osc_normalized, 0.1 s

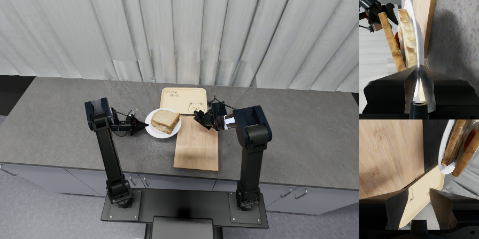R 420 -60 114, 47 57 -68, 12 72 68, 33. L 402 219 80, 20 -95 -24, -7 23 -97, 3. Camera -190 -1 996, 57 3 -82, 3 -100 -2

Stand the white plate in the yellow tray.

[0.000, 0.000, 0.000, 0.000, 0.000, 0.000, 0.21, 0.000, 0.000, 0.000, 0.000, 0.000, 0.000, 1.00]
